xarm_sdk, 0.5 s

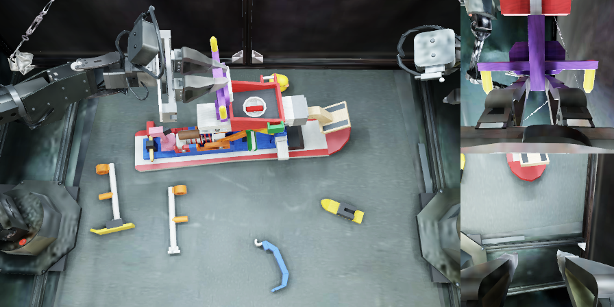R 207 -332 286, 19 9 -98, 98 -2 19, 39. L 211 40 304, 14 -98 -15, 99 14 1, 17. Camera -127 -7 849, 35 5 -94, 3 -100 -4
right.set_servo_cartesian([206.7, -332.2, 285.7, 169.0, -5.5, 90.0])
right.set_gripper_position(546)
left.set_servo_cartesian([211.2, 40.4, 303.9, 176.5, 81.4, 94.7])
left.set_gripper_position(232)

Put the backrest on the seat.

right.set_servo_cartesian([206.8, -332.1, 285.7, 168.9, -5.5, 90.0])
right.set_gripper_position(542)
left.set_servo_cartesian([211.4, 38.9, 298.3, 178.6, 81.2, 96.5])
left.set_gripper_position(0)
